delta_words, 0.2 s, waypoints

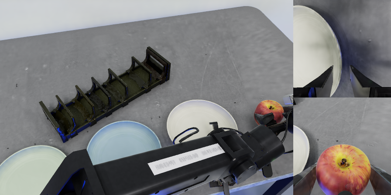R 329 542 403, -28 58 76, 94 1 34, 70. L 166 572 283, 8 86 50, 12 49 -87, 24. Camera 617, 0 76 65, 100 0 0

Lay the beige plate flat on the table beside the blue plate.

R right 0 close 13 L left 2 up 18 near 7 tipnear 1 ccw 1 open 5
